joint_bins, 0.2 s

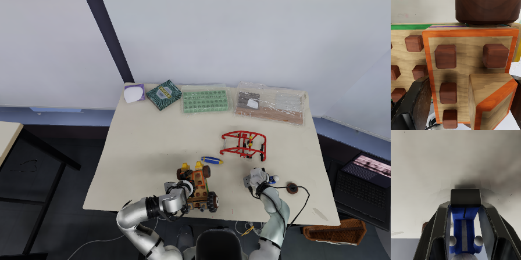R joints -89 -42 118 33 13 28 57, 341 -277 16, 8 -50 -86, 99 16 0, 25. L joints -108 72 -75 -36 100 -69 -4, 297 85 171, 60 -24 -77, 80 24 55, 63. Camera 71 60 1021, 48 2 -88, 4 -100 0

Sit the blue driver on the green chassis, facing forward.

128 128 128 128 128 128 128 134 128 117 129 140 103 121 106 158
